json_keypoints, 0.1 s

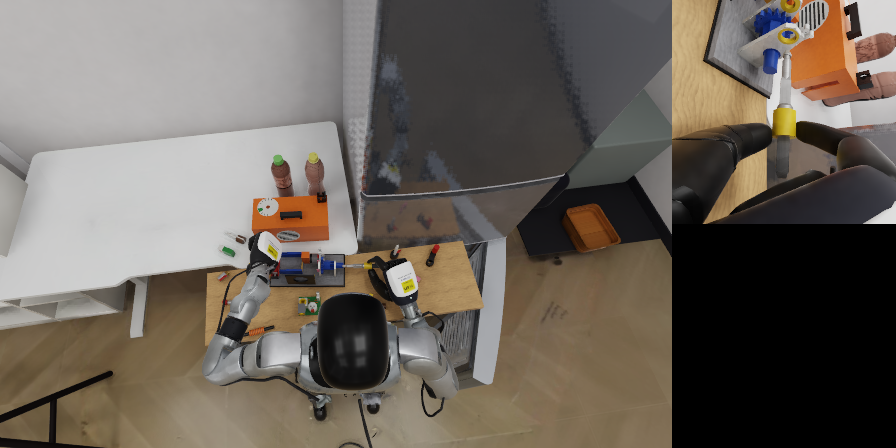R 285 -84 84, 59 69 -43, 56 4 83, 19, tips -19 104 186, -18 137 193, -18 101 111, -38 101 107, -57 105 101. L 329 273 66, 22 46 -86, 90 -43 0, 41, tips 10 92 193, 12 149 197, 12 102 112, 31 108 109, 50 113 101. Camera -112 24 1120, 46 -1 -89, -3 -100 -1
{"right": {"points": [213.7, -166.6, 134.6, 273.6, -85.0, 67.3, 295.4, -83.6, 99.9], "thumb": [-19.1, 103.8, 186.0], "index": [-18.3, 136.9, 193.4], "middle": [-18.4, 100.5, 111.2], "ring": [-37.5, 101.3, 107.2], "little": [-56.8, 105.5, 101.4]}, "left": {"points": [302.8, 217.0, 168.8, 356.1, 259.8, 65.6, 301.4, 285.7, 65.8], "thumb": [9.9, 92.3, 193.2], "index": [11.6, 149.3, 197.0], "middle": [12.3, 102.0, 112.1], "ring": [31.4, 108.0, 109.2], "little": [49.6, 113.1, 101.0]}}

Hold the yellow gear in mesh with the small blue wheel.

{"right": {"points": [213.3, -166.6, 134.5, 278.8, -84.7, 75.3, 289.9, -84.0, 91.9], "thumb": [-19.1, 103.4, 186.2], "index": [-18.3, 136.7, 193.3], "ring": [-37.6, 101.2, 107.3]}, "left": {"points": [304.7, 218.5, 153.6, 356.9, 261.9, 50.5, 304.6, 286.6, 50.7], "thumb": [9.9, 92.0, 193.3], "index": [11.6, 149.6, 197.1]}}
